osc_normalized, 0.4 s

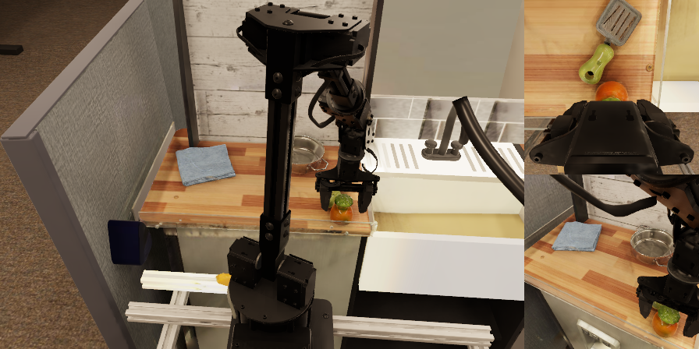R 222 -105 40, -1 1 -100, -1 -100 -1, 49. Camera -325 -19 523, 78 7 -62, 8 -100 -1

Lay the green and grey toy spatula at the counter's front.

[0.143, 0.032, 0.244, -0.006, -0.007, -0.147, -0.99]
